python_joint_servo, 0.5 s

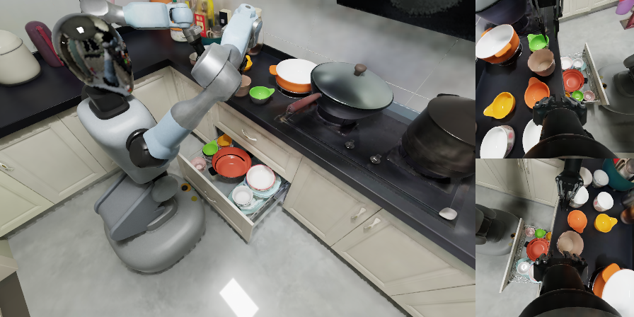R joints -96 -66 79 75 61 -20 -73, 541 -67 760, 14 26 -96, 96 19 20, 34. L joints 97 52 -74 -84 -65 14 63, 544 123 704, 17 -44 -88, -97 8 -23, 15. Camera -108 -725 1334, 43 43 -79, 72 -70 1
right.servo_j([-1.680, -1.159, 1.387, 1.308, 1.062, -0.347, -1.276])
right.gripper.move(0.034)
left.servo_j([1.700, 0.904, -1.290, -1.462, -1.127, 0.252, 1.099])
left.gripper.move(0.015)

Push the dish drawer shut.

right.servo_j([-1.543, -0.971, 1.320, 1.515, 1.117, -0.422, -1.164])
left.servo_j([1.666, 0.728, -1.282, -1.721, -1.194, 0.359, 0.938])
left.gripper.move(0.016)
